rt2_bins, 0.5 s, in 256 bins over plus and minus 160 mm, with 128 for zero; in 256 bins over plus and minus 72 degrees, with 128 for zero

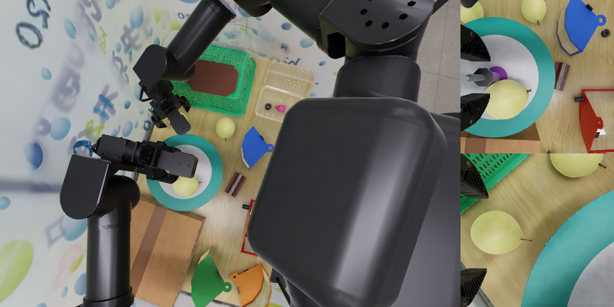R 426 -199 96, 0 0 -100, 63 77 0, 89. L 327 -10 276, -21 0 -98, -2 100 0, 42. Camera 156 19 973, 4 -15 -99, -97 -25 0

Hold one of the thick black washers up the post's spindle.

0 128 128 128 128 128 128 37 128 128 121 128 128 128 255
